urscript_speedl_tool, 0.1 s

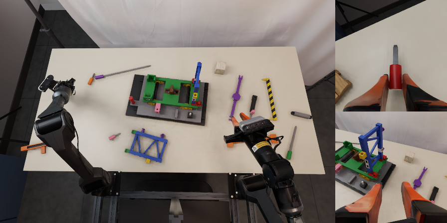R 230 690 213, -22 50 84, 96 -3 28, 30. L -561 923 426, -52 81 29, 49 0 87, 16. Camera 980, -3 94 33, 100 3 0

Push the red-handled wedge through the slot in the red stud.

speedl(in_tool([0.000, 0.000, 0.000, 0.00, 0.00, 0.00]), a=5) # right
rq_move(178) # right
speedl(in_tool([-0.083, 0.155, -0.194, -0.04, 0.16, 0.39]), a=5) # left
rq_move(255) # left
